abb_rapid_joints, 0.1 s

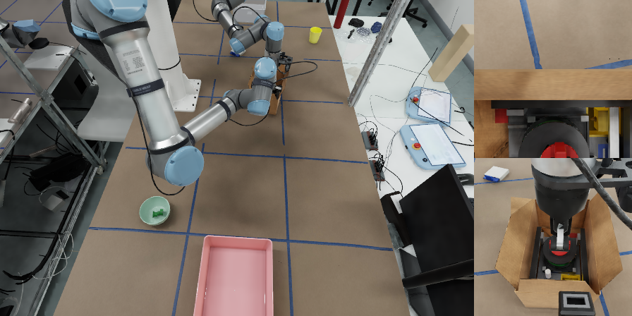R joints 48 -69 99 -44 129 -1, 494 -179 208, 10 56 -82, 98 -18 0, 31. L joints -35 -150 -73 -89 -113 -53, 513 -9 104, 0 -1 -100, -21 -98 1, 11. Camera 413 -1115 1010, -4 57 -82, 100 6 0
T_ROB_R: MoveAbsJ [48.0,-68.7,99.4,-44.4,129.2,-1.3], vmax, fine, tool0;
T_ROB_R: g_MoveTo 30.7;
T_ROB_L: MoveAbsJ [-34.7,-149.7,-72.8,-89.2,-113.2,-52.8], vmax, fine, tool0;
T_ROB_L: g_MoveTo 10.7;

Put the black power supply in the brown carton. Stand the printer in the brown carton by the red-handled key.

T_ROB_R: g_MoveTo 0.1;
T_ROB_L: MoveAbsJ [-34.4,-149.6,-71.8,-90.3,-112.9,-53.1], vmax, fine, tool0;
T_ROB_L: g_MoveTo 30.4;
